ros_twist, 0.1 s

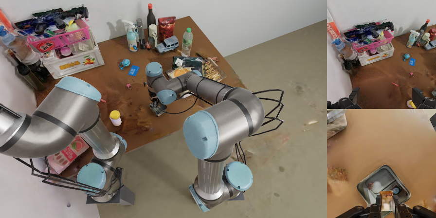R 434 41 76, 0 0 -100, -100 5 0, 21. L 372 531 722, 49 0 -87, 2 -100 2, 87. Camera -152 8 1055, 49 -1 -87, -2 -100 0

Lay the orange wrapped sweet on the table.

right_twist: {linear: {x: -0.032, y: 0.071, z: -0.002}, angular: {x: 0.00, y: 0.00, z: 0.00}}
right_gripper: {position: 0.000}
left_twist: {linear: {x: 0.000, y: 0.000, z: 0.000}, angular: {x: 0.00, y: 0.00, z: 0.00}}
left_gripper: {position: 0.087}
